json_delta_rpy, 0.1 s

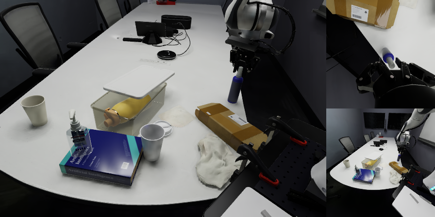R 494 -397 168, 0 0 -100, 100 0 0, 56. Camera 79 543 610, 57 -59 -57, -70 -72 5

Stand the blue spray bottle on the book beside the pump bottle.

{"arm": {"position": {"x": -0.1, "y": 0.3, "z": 0.8}}}
